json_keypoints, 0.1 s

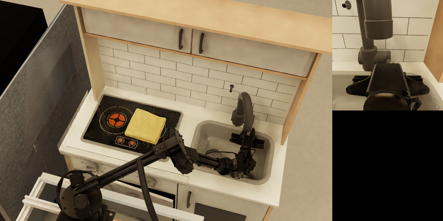R 410 -337 28, 99 5 -14, 5 -100 2, 13. Camera -333 -337 1066, 56 20 -80, 34 -94 0
{"arm": {"points": [291.4, -343.1, 45.2, 409.2, -321.0, 27.5, 410.9, -353.7, 28.3]}}

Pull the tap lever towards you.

{"arm": {"points": [278.7, -341.5, 38.0, 395.2, -315.4, 15.2, 397.5, -353.7, 15.7]}}
